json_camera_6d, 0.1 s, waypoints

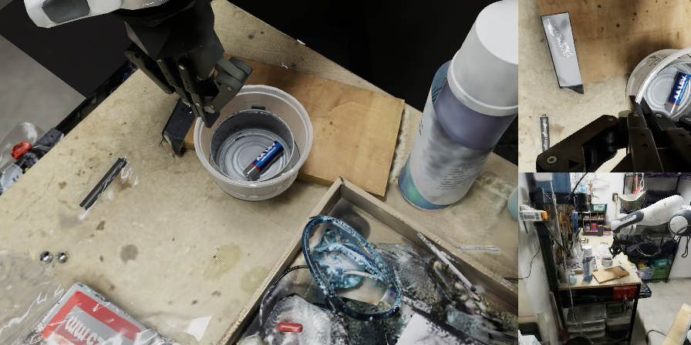R -52 -60 531, 17 52 83, 85 35 -39, 4. Camera 552, 0 -45 -89
{"arm": {"position": [-0.052, -0.060, 0.531], "rotation": [0.496, -0.777, 0.387, 0.851, 0.347, -0.393], "gripper": 0.004}}

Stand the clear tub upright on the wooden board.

{"arm": {"position": [-0.027, -0.113, 0.553], "rotation": [0.509, -0.768, 0.387, 0.846, 0.366, -0.386], "gripper": 0.000}}
